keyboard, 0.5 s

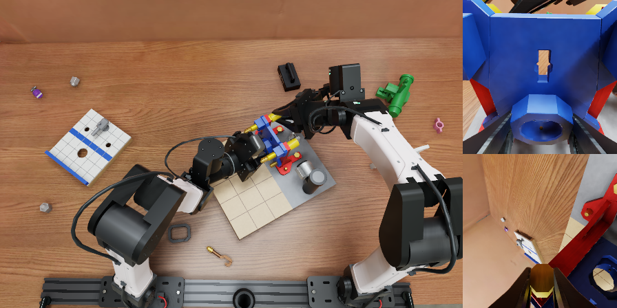R 115 729 380, -74 61 28, 35 71 -61, 20. L 83 790 317, 84 26 48, 49 1 -87, 44. Camera 888, 0 93 36, 100 0 0

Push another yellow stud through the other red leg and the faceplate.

R> x20 L> x44
